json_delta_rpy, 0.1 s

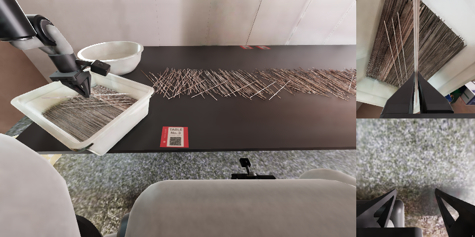R 304 -290 -351, 37 0 -93, 0 -100 0, 89. L 429 377 139, 0 1 -100, -100 -6 0, 6. Base. Camera 64 61 389, 70 0 -71, -1 -100 0

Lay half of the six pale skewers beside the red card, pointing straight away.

{"left": {"position": {"x": 0.0, "y": 0.0, "z": 1.1}, "rotation": {"roll": -0.1, "pitch": -0.1, "yaw": 0.0}, "grip": 0.00}}
